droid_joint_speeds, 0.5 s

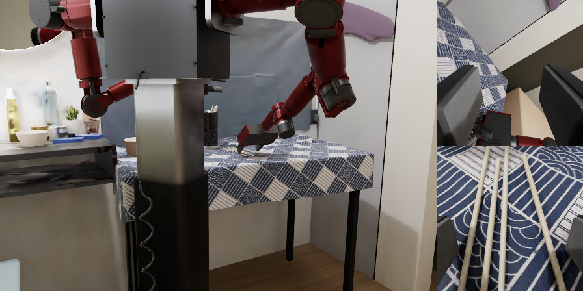R joints 149 -92 -27 40 3 1 -97, 519 -30 25, 47 61 -64, 79 -62 0, 78. L joints -94 -94 130 -110 -9 33 -47, 529 107 285, 69 -71 -14, -32 -48 82, 41. Camera -817 -560 295, 88 44 -18, 45 -89 0

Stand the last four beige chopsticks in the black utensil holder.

[-0.05, -0.04, 0.03, -0.10, -0.01, 0.04, -0.04, 0.07, 0.00, 0.00, 0.00, 0.00, 0.00, 0.00, 0.00, 0.48]
